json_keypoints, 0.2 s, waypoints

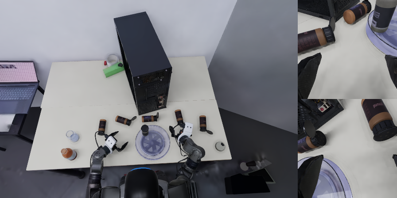R 336 -203 77, 77 20 -60, -12 -89 -45, 84. L 307 125 61, 65 -68 -34, -74 -68 -4, 84. Camera -9 -25 1117, 47 -2 -88, -6 -100 -1
{"right": {"points": [243.2, -227.2, 150.1, 342.1, -157.6, 100.6, 329.4, -249.4, 54.4]}, "left": {"points": [229.2, 207.3, 101.6, 268.6, 90.3, 58.7, 344.8, 160.3, 62.7]}}

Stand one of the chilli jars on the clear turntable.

{"right": {"points": [262.1, -212.7, 162.3, 358.0, -140.5, 110.6, 340.6, -228.6, 59.0]}}
